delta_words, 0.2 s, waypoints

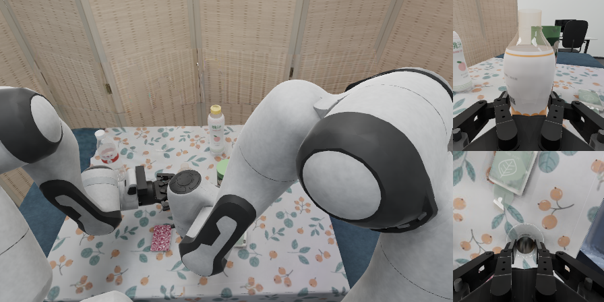R -86 791 368, 0 100 1, 32 0 -95, 27. L -130 739 555, 93 20 30, 31 0 -95, 51. Camera 832, 0 71 70, 100 0 0

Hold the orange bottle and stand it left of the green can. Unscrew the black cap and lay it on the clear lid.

R left 4 down 4 away 1 tipaway 0 close 27 L right 2 up 1 near 3 tipaway 0 close 40
